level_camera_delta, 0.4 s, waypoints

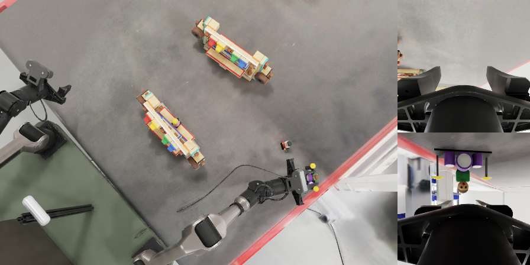R 405 1410 38, 92 33 22, -23 -1 97, 35. L -474 1284 354, 32 79 52, -85 0 53, 84. Camera 1498, 0 99 14, 100 0 0

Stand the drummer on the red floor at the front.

R512521503498500500501 L500500500500500500499
